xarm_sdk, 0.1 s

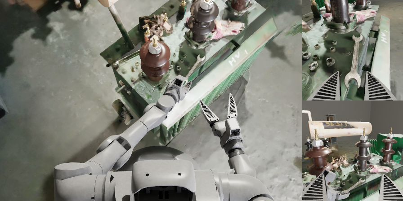R 382 -240 291, 95 18 -24, 18 -98 0, 119. L 590 -146 19, 68 -38 -63, -49 -87 -1, 54. Camera -22 13 1410, 34 1 -94, -1 -100 -2
right.set_servo_cartesian([382.2, -240.1, 291.0, 179.8, -76.0, 10.8])
right.set_gripper_position(842)
left.set_servo_cartesian([590.1, -146.3, 18.7, -179.4, -51.0, -29.7])
left.set_gripper_position(381)

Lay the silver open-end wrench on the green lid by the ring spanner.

right.set_servo_cartesian([382.2, -240.1, 290.9, 179.7, -76.0, 10.9])
right.set_gripper_position(847)
left.set_servo_cartesian([590.1, -146.3, 18.7, -179.5, -51.0, -29.7])
left.set_gripper_position(101)
